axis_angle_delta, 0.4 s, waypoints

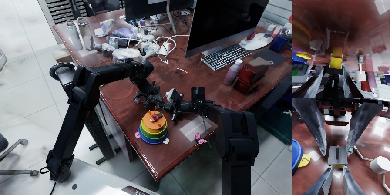R 455 26 11, 2 90 -44, 100 0 3, 21. L 451 61 35, 0 -62 -78, 100 4 -3, 43. Camera -43 -61 654, 61 24 -75, 36 -93 0

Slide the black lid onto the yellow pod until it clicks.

right position: 0.0 -1.3 2.0; rotation: -0.38 -0.42 -0.82 1.2; gripper: 0.0
left position: 0.1 2.1 2.1; rotation: 0.98 -0.21 -0.02 1.4; gripper: 4.4
